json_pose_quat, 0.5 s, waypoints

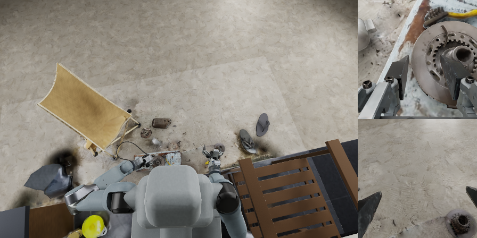R 302 -266 271, 84 -8 -53, -12 -99 -3, 101. L 239 165 89, 28 -58 -76, -90 -44 0, 38. Camera 65 -17 1612, 31 -1 -95, -3 -100 0
{"right": {"position": [0.302, -0.266, 0.271], "rotation": [0.013, 0.874, -0.059, 0.482], "gripper": 0.101}, "left": {"position": [0.239, 0.165, 0.089], "rotation": [0.182, 0.797, -0.497, 0.290], "gripper": 0.038}}

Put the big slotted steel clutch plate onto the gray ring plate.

{"right": {"rotation": [0.013, 0.874, -0.058, 0.482]}, "left": {"position": [0.260, 0.172, 0.151], "rotation": [0.185, 0.797, -0.498, 0.288], "gripper": 0.081}}
